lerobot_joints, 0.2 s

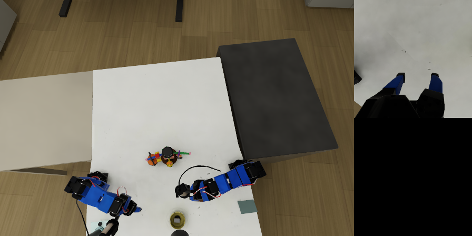R joints -3 -15 21 61 73, -67 -88 103, -11 39 -91, 99 -4 -14, 23. L joints 21 -15 17 85 -4, -85 148 93, -2 -3 -100, -58 -82 4, 45. Camera -25 -43 894, 33 -1 -94, -8 -100 -1
{"right_j1.pos": -3.3, "right_j2.pos": -14.6, "right_j3.pos": 20.6, "right_j4.pos": 60.9, "right_j5.pos": 73.4, "right_grip.pos": 20, "left_j1.pos": 21.0, "left_j2.pos": -15.0, "left_j3.pos": 17.5, "left_j4.pos": 85.0, "left_j5.pos": -4.4, "left_grip.pos": 39}

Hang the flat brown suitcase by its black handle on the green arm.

{"right_j1.pos": 4.4, "right_j2.pos": -26.3, "right_j3.pos": 31.2, "right_j4.pos": 55.3, "right_j5.pos": 80.0, "right_grip.pos": 0, "left_j1.pos": 21.0, "left_j2.pos": -15.0, "left_j3.pos": 17.5, "left_j4.pos": 85.0, "left_j5.pos": -4.4, "left_grip.pos": 40}
